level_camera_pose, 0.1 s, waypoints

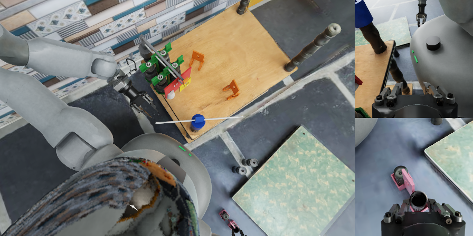R 325 1196 -376, -7 86 50, 99 1 13, 34. L -110 872 212, 58 66 -47, -76 24 -60, 39. Camera 1257, 0 98 21, 100 0 0
R581799156493586550599501513034 L473718303558566453424524440039

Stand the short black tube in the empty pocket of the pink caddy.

R582799156493587550599500513000 L473718303558566453424525441040
